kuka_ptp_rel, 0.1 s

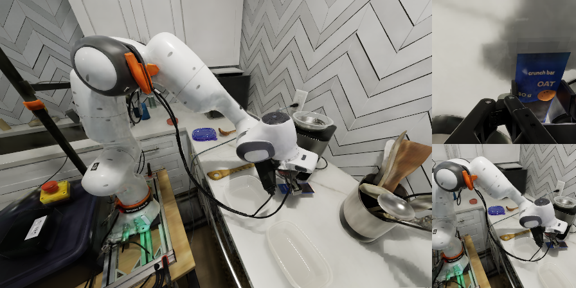R joints -21 10 -7 -126 10 162 -11, 573 -308 40, 36 -16 -92, 43 90 1, 47. Camera 149 -485 508, 37 73 -58, 89 -46 -2

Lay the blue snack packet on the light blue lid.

PTP_REL {A1 -0.02, A2 0.00, A3 0.03, A4 -0.02, A5 -0.06, A6 0.02, A7 0.01}
GRIP(7.1)
